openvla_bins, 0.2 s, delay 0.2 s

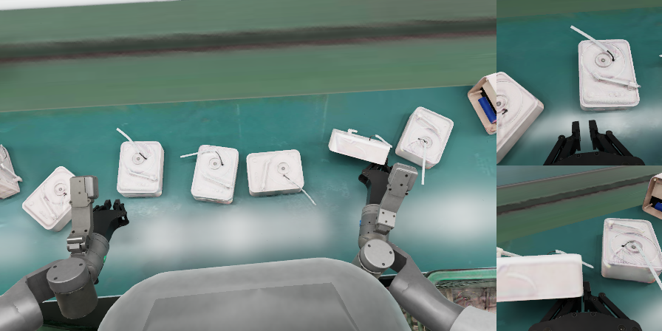R 304 -11 915, 28 -76 59, 96 28 -9, 2. L -290 83 866, -4 -44 89, 100 -7 2, 13. Camera 921, 0 -31 -95

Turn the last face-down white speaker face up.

127 131 129 143 131 126 0 128 128 128 128 128 128 49
